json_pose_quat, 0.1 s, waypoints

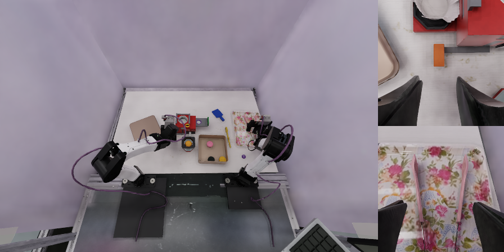R 378 -459 62, 96 -5 -26, -5 -100 -1, 81. L 284 132 78, 76 -2 -65, -3 -100 0, 45. Camera -164 14 945, 51 -1 -86, 0 -100 1
{"right": {"position": [0.378, -0.459, 0.062], "rotation": [0.011, 0.794, -0.022, 0.607], "gripper": 0.081}, "left": {"position": [0.284, 0.132, 0.078], "rotation": [0.004, 0.909, -0.013, 0.416], "gripper": 0.045}}

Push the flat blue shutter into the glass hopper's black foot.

{"right": {"position": [0.380, -0.462, 0.085], "rotation": [0.012, 0.798, -0.027, 0.602], "gripper": 0.082}, "left": {"rotation": [0.003, 0.908, -0.008, 0.418]}}
